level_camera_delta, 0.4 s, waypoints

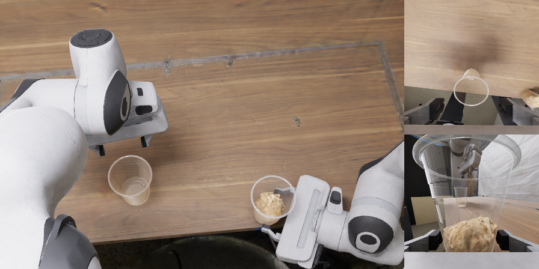R 161 1106 334, -92 18 35, 36 0 93, 78. L -163 946 422, 6 96 -26, 98 0 22, 78. Camera 1145, 0 90 43, 100 0 0

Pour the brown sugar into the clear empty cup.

R500498499 L500500499
